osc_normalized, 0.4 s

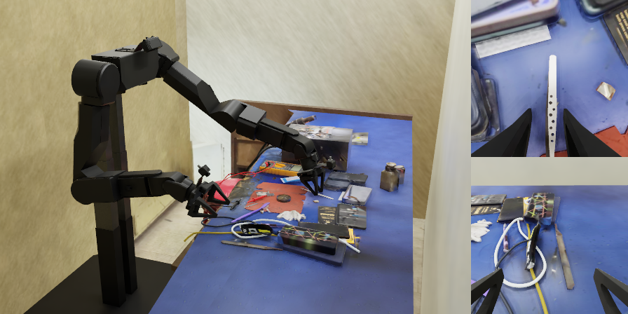R 445 -240 95, 94 -2 -35, -1 -100 2, 99. L 665 178 14, 38 -11 -92, -29 -96 -1, 35. Camera 1003 -1598 799, -33 88 -34, 94 35 0

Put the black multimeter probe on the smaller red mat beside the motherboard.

[0.000, 0.000, 0.000, 0.000, 0.000, 0.000, -0.98, 0.000, -0.010, 0.056, 0.000, -0.004, -0.004, 0.29]
